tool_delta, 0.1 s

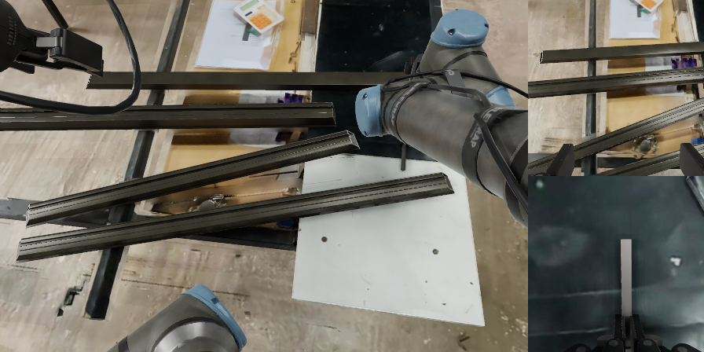R 279 737 469, 0 100 0, 98 0 -22, 8. L -269 334 336, 6 87 49, 99 0 -12, 87. Camera 751, -6 89 46, 100 6 0

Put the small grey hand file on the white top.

R500500493500500500492
